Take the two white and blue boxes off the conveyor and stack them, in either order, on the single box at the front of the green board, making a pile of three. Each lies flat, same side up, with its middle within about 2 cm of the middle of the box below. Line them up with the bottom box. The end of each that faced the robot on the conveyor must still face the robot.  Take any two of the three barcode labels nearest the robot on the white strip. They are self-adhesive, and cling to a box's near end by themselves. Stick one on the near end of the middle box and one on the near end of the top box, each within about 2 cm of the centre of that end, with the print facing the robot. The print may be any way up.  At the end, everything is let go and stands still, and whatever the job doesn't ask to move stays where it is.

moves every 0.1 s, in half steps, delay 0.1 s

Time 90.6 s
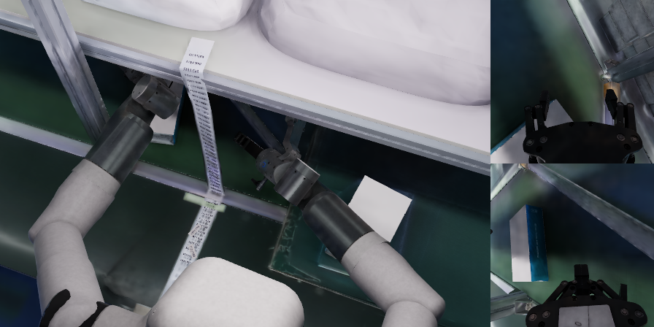C564 R496809416457556571566573483000e568755305 L435796462467557576564454562070e416764342

L485544505491486503500e552510509
L492530501494492502500e531506504
L498512501e513502502
hold
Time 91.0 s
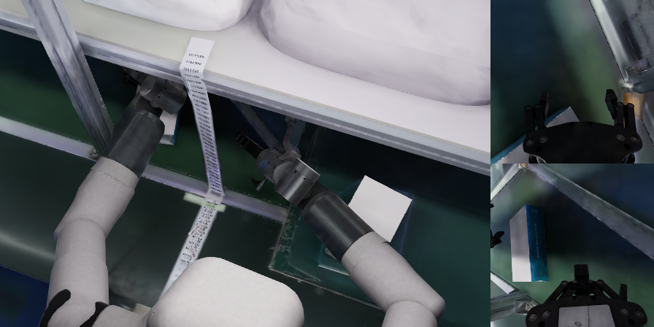C564 R496809416457556571566573483000e568755305 L433803462461559571560458568070e424766343

hold
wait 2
R497502503 L502512499
R495504504502498499500 L502524499
R492504503 L503532497
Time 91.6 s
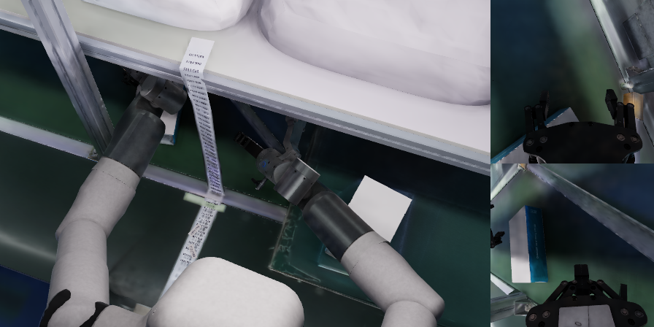C564 R495809417457555571566573484000e567755305 L433804463462559571560457568070e425766343

R494506500 L503534497
R492506501502498499500 L503532497
R494506500 L501526497
R494508500502500499500 L511518494
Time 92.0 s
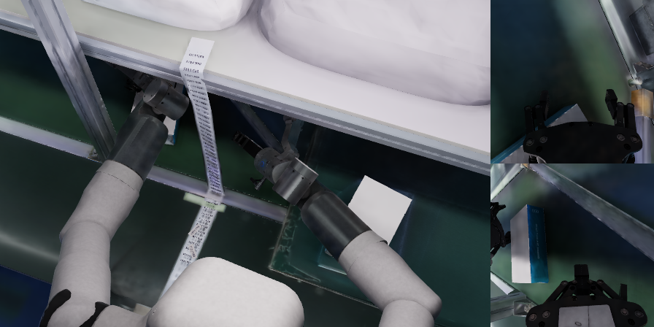C564 R495810417456555572567573485000e566755305 L434810463462559571560457568070e427767343

R494506500503500497500 L521510493500502500500
R491508499 L528506490497508499500
R492508501 L531506487497514497500
R492508501502498499500 L531508485497516497500
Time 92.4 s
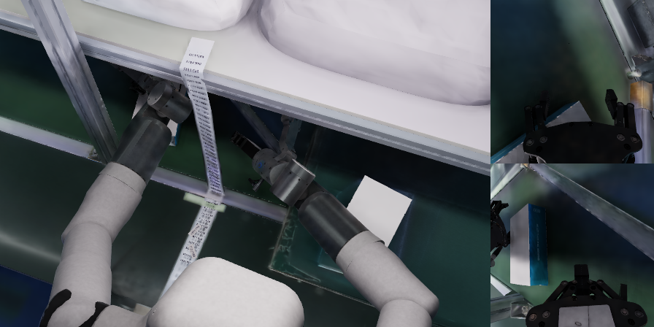C564 R494811418457554572568572486000e565756306 L439810461466560573563457565070e426768342

R492506501 L526508484497514497500
R494508500502498499500 L528508484496514495500
R494506500 L524508485497512497500
R494508500502498499500 L522508486495512498500
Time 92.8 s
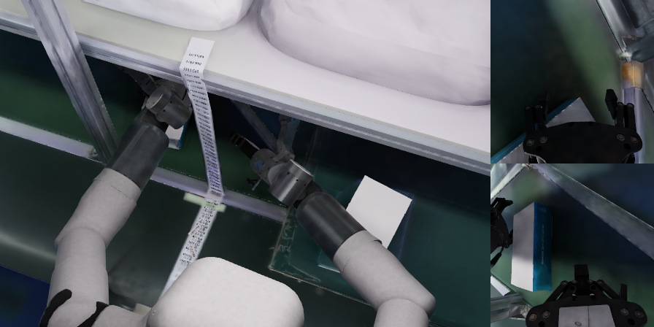C564 R493812418457553573568572488000e564756306 L444810459474561575568456559070e423769340

R492506501 L526508482494514496500
R494508500501500497500 L527508482496514495500
R494508500 L527508482497514497500
R492508501502498499500 L529508479497514497500
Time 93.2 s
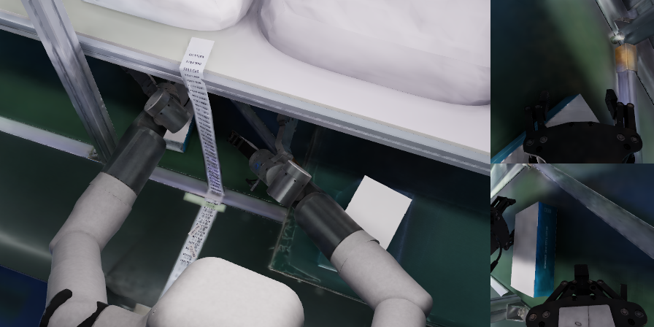C564 R492813419457553573569572489000e563756306 L449810457483563575572456554070e421770338

R494508500 L522508484497512497500
R494508500502498499500 L522506484497512497500
R494506500 L525506480497512497500
R494508500501500497500 L526506478497514497500
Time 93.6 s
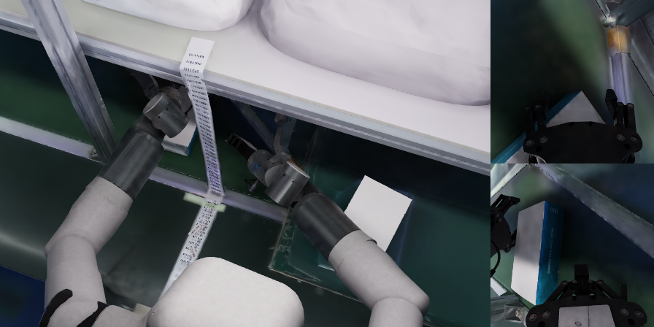C564 R491813419456551574569572491000e561756306 L454810454491565576575455548070e418771336

R494508500 L522506479497514497500
R491508499502498499500 L519504482497512497500
R494506500 L516502486497510499500
R497504499 L514502486497508499500
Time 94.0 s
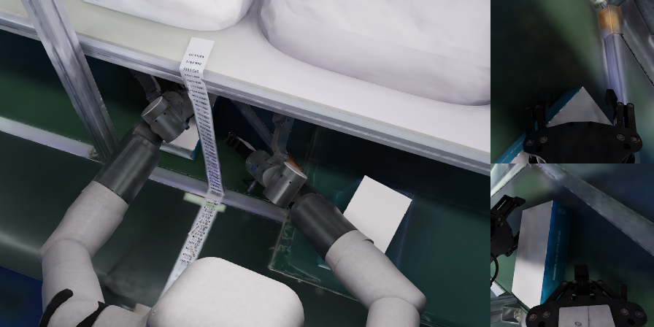C564 R490814420457551574570571492000e560757307 L458810451498566575578454542070e416771334

L514504486497508499500
L516504486497508499500
L514504484497508497500
L512504485497508497500
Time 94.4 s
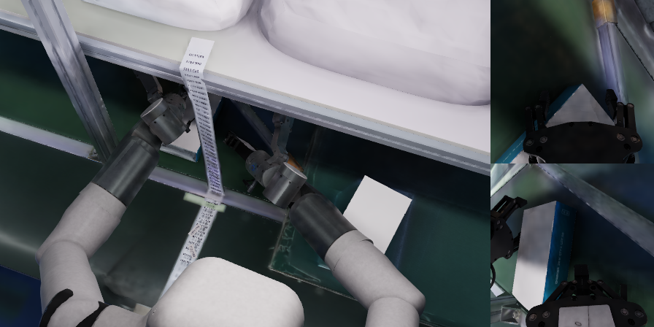C564 R490814420457551574570571492000e560757307 L461810449503567574580454538070e415771333

L509502488499506498500
L509502490500506500500
L509502490498506501500
L509504490497506499500
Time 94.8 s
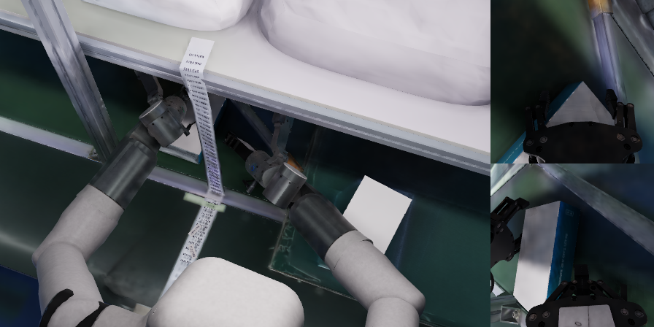C564 R490814420457551574570571492000e560757307 L462810447507567574581453535070e414771333

L509504490
L507504491499504498500
L505502492
L504504492498504501500
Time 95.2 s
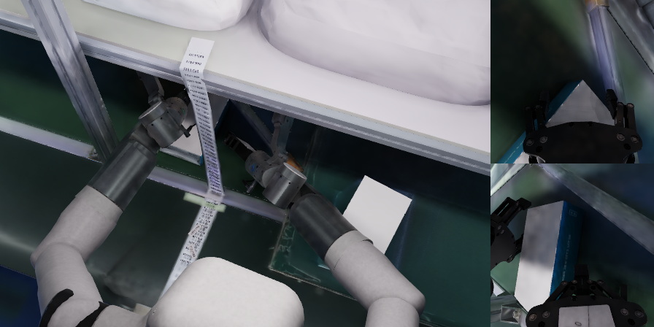C564 R490814420456551574570571492000e560757307 L464810446509567573581452534070e413771332

L505504492
L506502494499504498500
L506502494
L504504492
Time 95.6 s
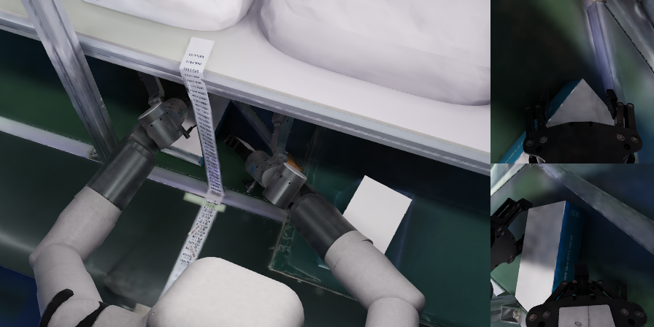C564 R490814420456551574570571492000e560757307 L465810445511568573582452532070e412771332

L505502492498504501500
L505502492
L504502494
L506502494499504498500
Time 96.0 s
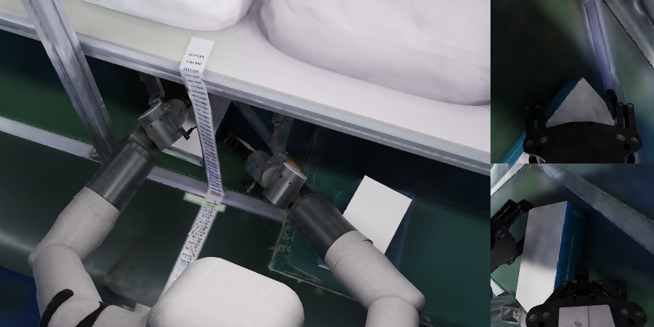C564 R490814420456551574570571492000e560757307 L466810445512568572582452531070e412771332

L505504492
L502504493
L501502496
hold
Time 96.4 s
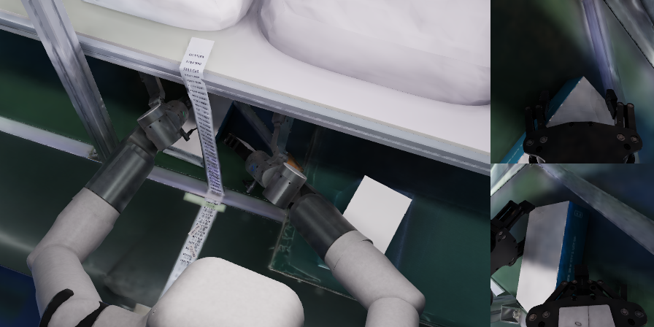C564 R490814420456551574570571492000e559757307 L466811444514568572582452530070e411772331

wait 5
R495502508 L496502495
R491504516 L490502491
R493502515 L491500493
R495500515 L496498495
R493500515 L500496494
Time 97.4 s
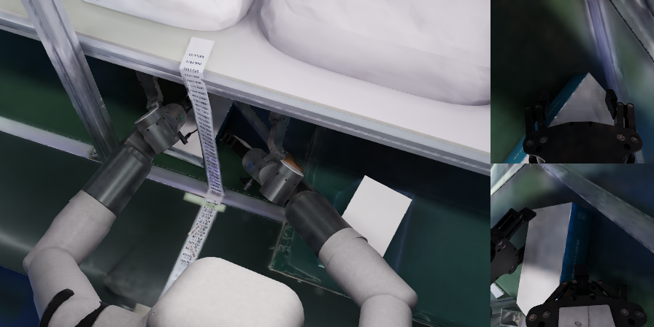C564 R488815422456551574570571492000e556756308 L465811442514568572582452530070e410772330

R495500510 L499498496
R496498506 L504498499
R494498506 L508498497
R493492505 L509492497
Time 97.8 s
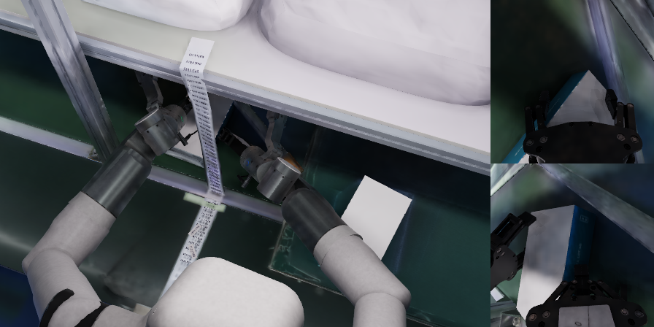C564 R487816423457551574570571492000e554756309 L465811441513568572582452530070e410772330

R491484503 L514488497
R491480503 L514482497
R491476503 L515478499
R488470502 L515476499
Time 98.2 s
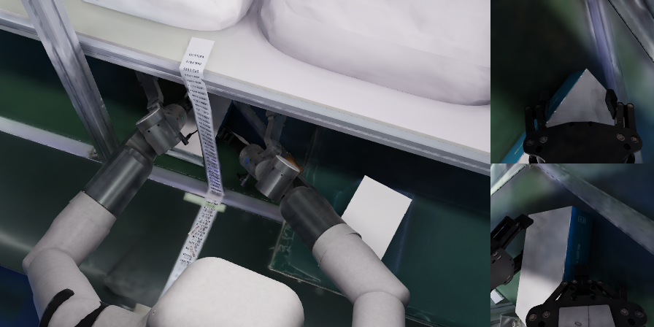C564 R487815424458552574571570491000e554755309 L465809441512569572583453531070e410772330

R488464502 L513476500
R488470502 L513482500
R487476500 L513492500
R485484499 L512496498
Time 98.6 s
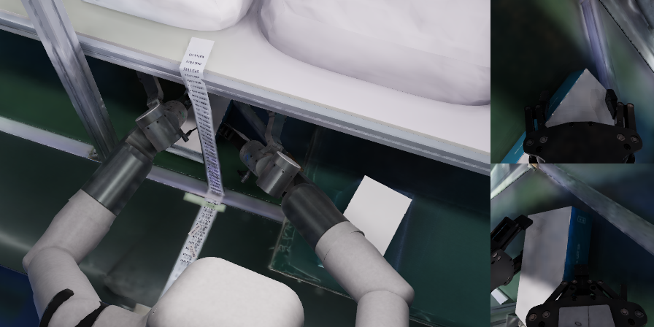C564 R488811424458552574571570491000e556754310 L466806441512568572582453531070e410771330

R485484501 L510498498
R485486501 L510498498
R485486501 L510496498
R485486501 L510498498
R485486501 L510498498
R485486501 L510498498
R485486501 L510498498
R485486501 L510498498
R485486501 L510498498
R485486501 L510498498
R485486501 L510498498
R485486501 L510498498
R485486501 L510498498
R481484490500488500500 L509496488499506498500
R475482479497476499500 L505496477499508498500
R474478475499472498500 L501498472500508500500
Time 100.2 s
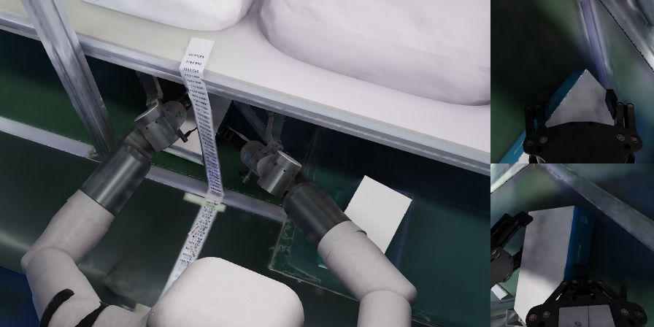C564 R486811421453554570572569495000e557753310 L465805439514568572583452529070e408771329

R474480475499474498500 L502500471500508500500
R474482475497474499500 L502500471499508498500
R478482480500478500500 L504500475499508498500
R481482481500478500500 L506500475499508498500
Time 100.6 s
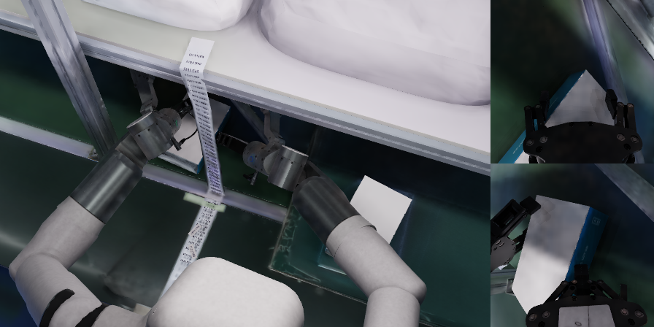C564 R484810416444557560574567506000e560750311 L464805434517569571585453526070e403770326

R480488473497474499500 L505500473501508497500
R482488474497474499500 L503498473501510497500
R487490488500486500500 L507498483499506498500
R489494493500490500500 L506502487499504498500
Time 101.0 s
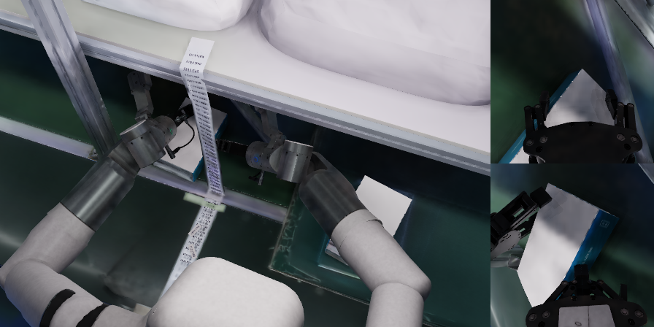C564 R482810412437559549574566516000e560747312 L463805430520569570586453522070e400770323

R484500486498486501500 L506506487
R487502492500492500500 L505512490
R489506500 L507514495
R491504499 L504514499
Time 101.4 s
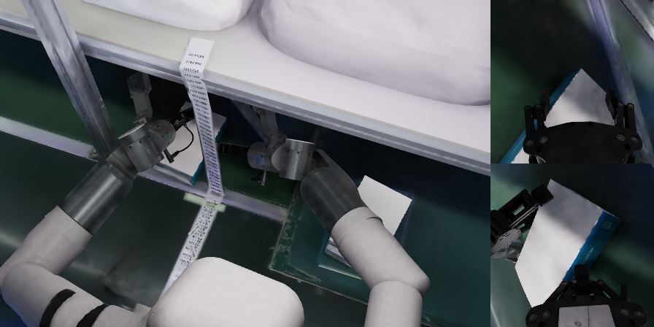C564 R482812410435561546574565519000e560747312 L463807429521568570585453521070e399770322

R495504493 L498514501
R504498492 L491508505
R511496490 L483504506
R518490491 L483490506
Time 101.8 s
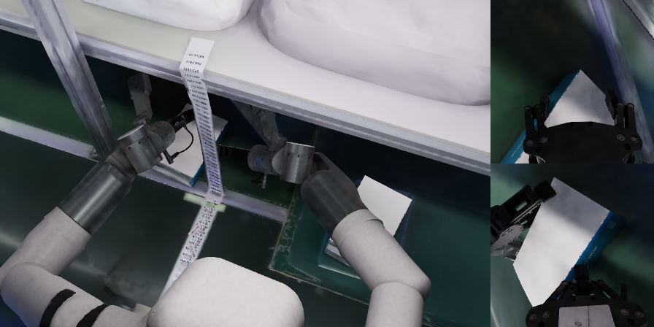C564 R482812408434560545573566520000e562747311 L463809429523569569585452520070e398769322

R525486493 L488476507
R525480493 L496468506
R519484495 L496474506
R518486496 L503480508502506506500
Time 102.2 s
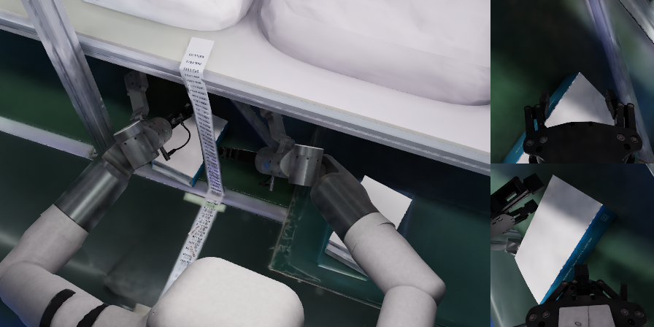C564 R486810406434560545573566520000e567747310 L462804429522569569585452521070e398768323

R519484493 L508482510499512509500
R523482492 L514488514499520515500
R523482492 L515496518499526520500
R521484488 L515502518499526520500
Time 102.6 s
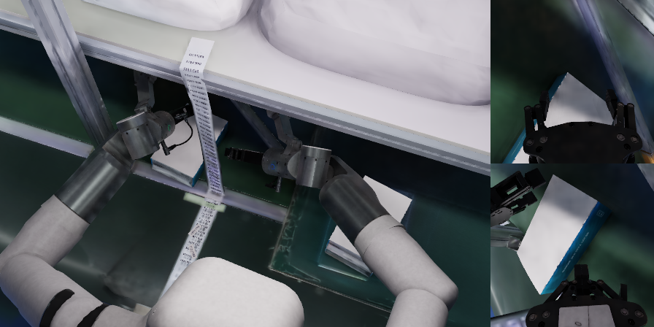C564 R490807404434560545573566520000e572746308 L466803430526573564592461507070e399766328

R521484486 L514500521499522520500
R519488481504496499500 L515504518499522520500
R516492479507492495500 L519502519498524518500
R513498478510492492500 L521504518498524518500
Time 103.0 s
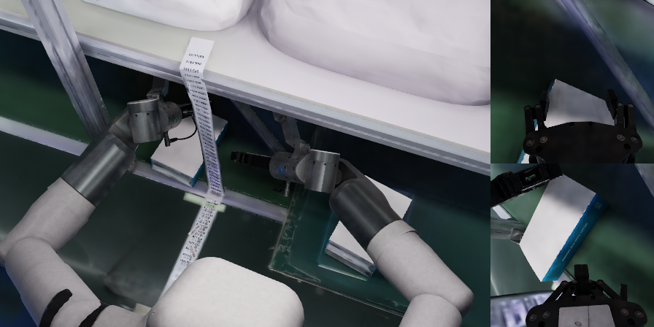C564 R493805400433560545573564523000e577745305 L470805432527578557596474490070e402762335

R509500478509492490500 L520502520498524518500
R506504475508490493500 L521502518498524518500
R504504475508490493500 L519502519498524518500
R506506475508492493500 L521504518498524518500
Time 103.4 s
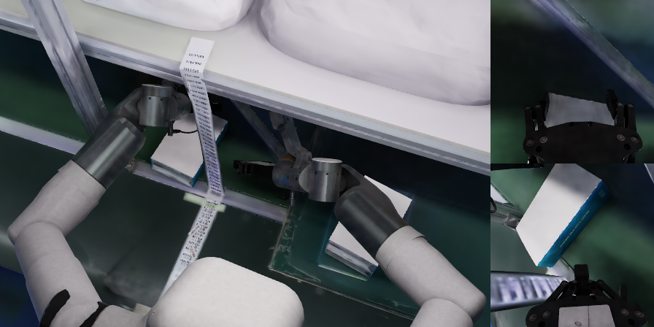C564 R494806395434561544575558533000e581744303 L475806435527582550595486472070e407758342

R504504475508492493500 L519502519498524518500
R504504475508492493500 L521506516498526518500e520450544
R502502476508490493500 L517508517499524520500e520444544
R499502475510490492500 L500514517501512515500
